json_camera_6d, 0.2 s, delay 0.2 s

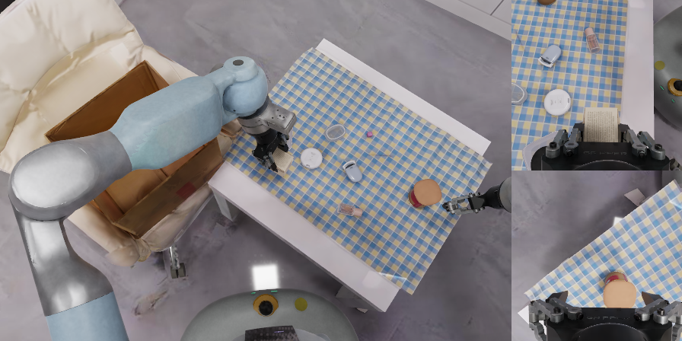R 474 68 944, -4 12 99, -96 26 -7, 103. L 60 -19 993, 29 44 85, -53 81 -24, 42. Camera 1075, 0 -28 -96
{"right": {"position": [0.474, 0.068, 0.944], "rotation": [0.271, 0.957, -0.106, -0.962, 0.265, -0.071], "gripper": 0.103}, "left": {"position": [0.060, -0.019, 0.993], "rotation": [0.794, 0.384, -0.472, -0.535, 0.810, -0.241], "gripper": 0.042}}

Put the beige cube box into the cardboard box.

{"right": {"position": [0.474, 0.068, 0.945], "rotation": [0.271, 0.957, -0.106, -0.962, 0.264, -0.072], "gripper": 0.103}, "left": {"position": [0.020, -0.039, 0.948], "rotation": [0.785, 0.410, -0.463, -0.550, 0.806, -0.218], "gripper": 0.000}}
